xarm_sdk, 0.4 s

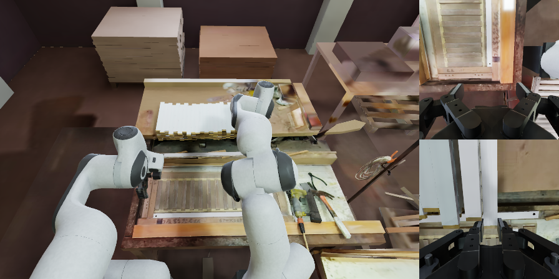R 685 -276 229, 0 0 -100, 0 -100 0, 22. L 328 225 315, -2 0 -100, -100 0 2, 85. Camera -87 0 1126, 63 -3 -78, -3 -100 2
right.set_servo_cartesian([684.5, -276.4, 228.6, 179.9, -0.2, -0.2])
right.set_gripper_position(215)
left.set_servo_cartesian([327.9, 224.7, 315.5, 178.9, 0.2, -90.1])
left.set_gripper_position(850)

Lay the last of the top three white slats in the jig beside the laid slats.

right.set_servo_cartesian([636.9, -279.6, 247.6, 180.0, -0.1, -0.3])
right.set_gripper_position(102)
